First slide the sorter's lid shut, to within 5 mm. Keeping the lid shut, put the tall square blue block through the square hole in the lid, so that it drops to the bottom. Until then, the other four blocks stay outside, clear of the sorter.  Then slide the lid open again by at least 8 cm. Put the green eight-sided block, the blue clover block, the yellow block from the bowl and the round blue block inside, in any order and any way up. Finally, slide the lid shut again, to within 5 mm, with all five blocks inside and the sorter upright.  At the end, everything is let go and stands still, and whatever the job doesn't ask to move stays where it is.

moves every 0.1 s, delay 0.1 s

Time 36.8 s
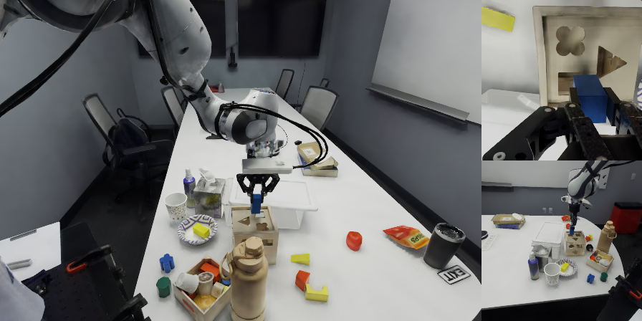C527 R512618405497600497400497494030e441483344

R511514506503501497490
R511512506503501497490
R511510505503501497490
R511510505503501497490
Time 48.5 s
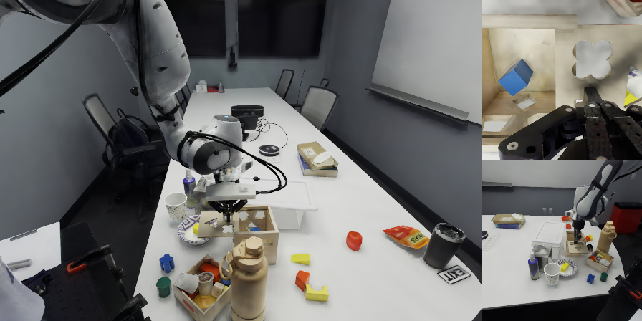C527 R489633400499600501400499494000e438480346

R485492491
R487492491
R489492491
R492492492
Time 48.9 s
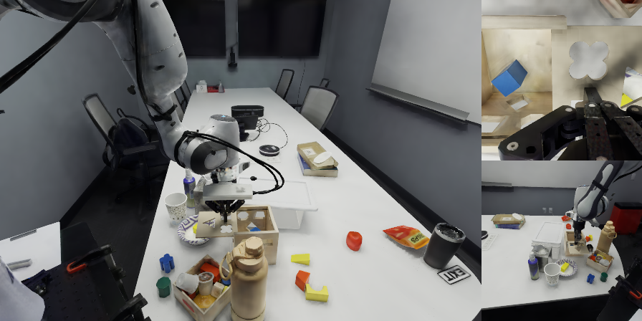C527 R486633400498600501400498494000e437480346

R493492493
R495492494
R497494496
R499496497
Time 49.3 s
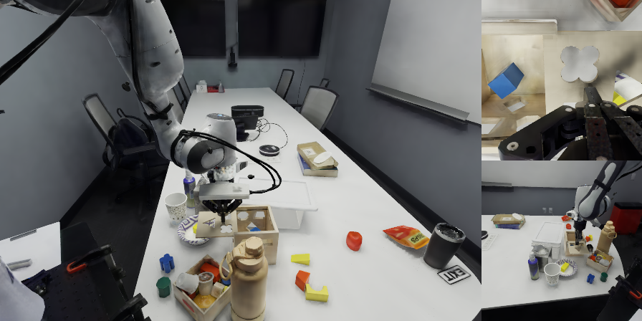C527 R484631398499600500400499495000e435478345

hold
R502501499
R503503500
R503503500
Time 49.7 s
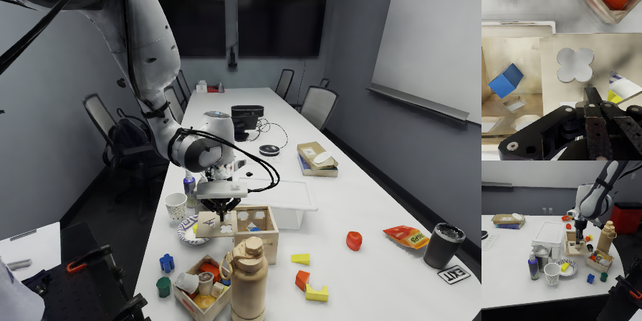C527 R484631398499600500400499495000e434477345

R502503501
R501503502
R501503502
R501503502
R502503502
R502503501
R502502502
R502502502
